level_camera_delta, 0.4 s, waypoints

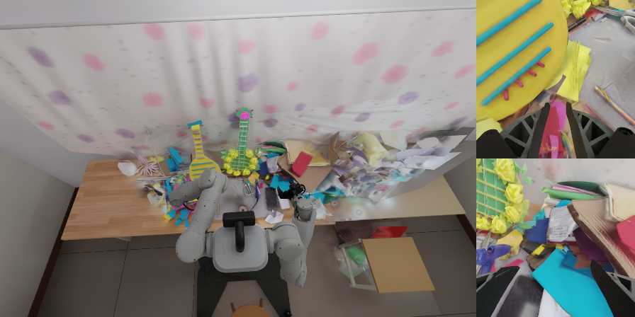R 275 1200 489, -24 57 79, 95 -3 32, 82. L -248 1290 490, 40 79 46, 76 -1 -65, 23. Camera 1374, -1 87 49, 100 2 0

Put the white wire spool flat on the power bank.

L396448472500470500501
